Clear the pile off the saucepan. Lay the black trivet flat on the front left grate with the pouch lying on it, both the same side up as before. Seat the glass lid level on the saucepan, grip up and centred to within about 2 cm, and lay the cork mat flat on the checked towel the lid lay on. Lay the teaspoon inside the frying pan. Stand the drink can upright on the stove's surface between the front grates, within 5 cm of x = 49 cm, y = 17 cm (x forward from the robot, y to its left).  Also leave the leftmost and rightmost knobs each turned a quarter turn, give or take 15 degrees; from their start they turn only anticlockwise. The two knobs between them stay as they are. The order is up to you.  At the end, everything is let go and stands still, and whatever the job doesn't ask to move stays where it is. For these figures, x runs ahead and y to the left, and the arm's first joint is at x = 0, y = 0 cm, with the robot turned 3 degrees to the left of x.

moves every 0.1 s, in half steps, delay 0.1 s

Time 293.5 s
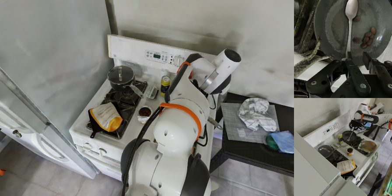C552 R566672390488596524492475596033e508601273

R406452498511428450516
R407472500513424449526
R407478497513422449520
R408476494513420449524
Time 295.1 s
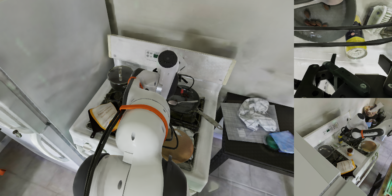C552 R529661410512583554403499522087e492588263

R486498498
R485500496
R485500496
R485500496
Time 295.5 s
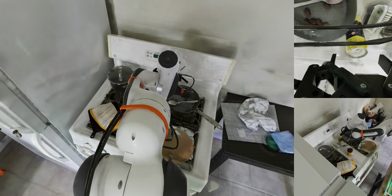C552 R529661410512583555403499522087e492588263

R485500496
R485500496
R485500496
R488502494
R491502491
R496498491
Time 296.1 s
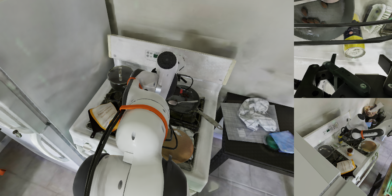C552 R528661411511582556402499521087e492588263

R499496491
R499494491
R499494491
R499494491
R499494491
R499494491
R499496491
R498498494
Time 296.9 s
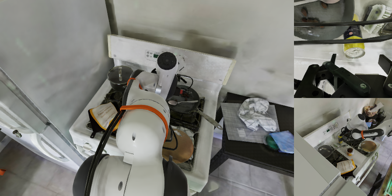C552 R528661410511582556402499521087e492587263

R498500497
hold
hold
hold
